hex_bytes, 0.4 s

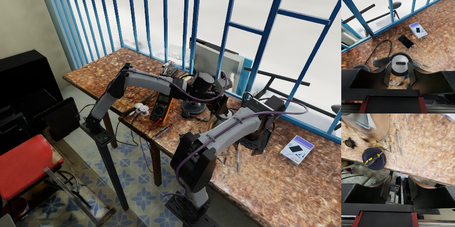R 283 643 468, 17 92 36, 89 0 -45, 54. L 245 635 695, 90 37 21, 23 -1 -97, 49. Camera 853, 0 70 72, 100 0 0

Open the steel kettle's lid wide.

8008008008008008005EF79280D8357E980D8056DE
